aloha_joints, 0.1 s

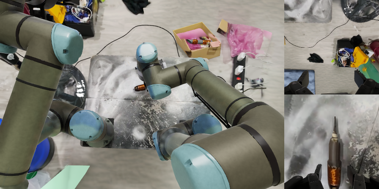R joints 111 -101 144 -134 -90 -83, 238 6 57, 1 0 -100, -97 -26 -1, 52. L joints 72 -128 111 -104 -81 -15, 372 293 437, 51 0 -86, -1 100 0, 88. Camera -114 -3 981, 30 3 -95, 3 -100 -2
[1.258, -2.226, 1.943, -1.807, -1.418, -0.266, 1.00, 1.939, -1.764, 2.514, -2.339, -1.573, -1.450, 0.59]

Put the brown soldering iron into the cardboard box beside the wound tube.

[1.258, -2.226, 1.943, -1.807, -1.418, -0.266, 1.00, 1.924, -1.735, 2.534, -2.382, -1.572, -1.465, 0.65]
